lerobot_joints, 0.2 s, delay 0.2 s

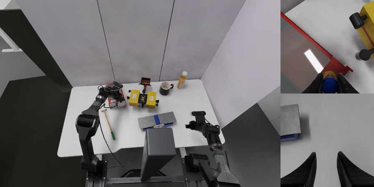R joints -8 52 -30 5 43 -14, 213 -325 178, 52 2 -85, 3 -100 0, 28. L joints -14 115 -88 -14 42 33, 472 166 129, 37 -26 -89, -59 -81 -1, 17. Camera -127 34 1072, 55 -3 -84, -5 -100 0
{"right_j1.pos": -7.8, "right_j2.pos": 51.5, "right_j3.pos": -30.2, "right_j4.pos": 5.5, "right_j5.pos": 43.2, "right_j6.pos": -13.8, "right_grip.pos": 28, "left_j1.pos": -13.6, "left_j2.pos": 115.1, "left_j3.pos": -87.6, "left_j4.pos": -14.4, "left_j5.pos": 41.9, "left_j6.pos": 32.8, "left_grip.pos": 18}

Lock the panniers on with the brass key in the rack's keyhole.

{"right_j1.pos": -7.8, "right_j2.pos": 51.5, "right_j3.pos": -30.2, "right_j4.pos": 5.5, "right_j5.pos": 43.2, "right_j6.pos": -13.8, "right_grip.pos": 28, "left_j1.pos": -24.0, "left_j2.pos": 111.7, "left_j3.pos": -98.9, "left_j4.pos": -8.4, "left_j5.pos": 54.6, "left_j6.pos": 21.1, "left_grip.pos": 0}
